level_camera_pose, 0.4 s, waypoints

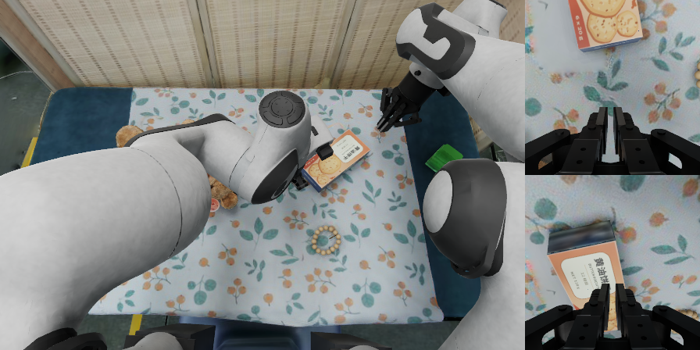R 323 709 450, -32 92 -25, 46 -8 -88, 7. L 67 703 305, 12 99 11, 45 4 -89, 7. Camera 868, 0 92 39, 100 1 0
R581677363468592475546492412007 L517676326512599511545504411007

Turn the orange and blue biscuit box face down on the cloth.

R583694374456583466561500421007 L527693331517598514561500421007
